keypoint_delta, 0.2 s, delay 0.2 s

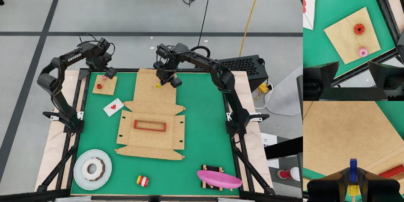R 59 899 511, -32 91 -27, 63 -1 -78, 11. L -290 915 585, 4 100 6, -84 0 54, 64. Camera 1012, -1 91 40, 100 1 0

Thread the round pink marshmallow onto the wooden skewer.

R500500500507500491493500509 L489509514488500494498500492
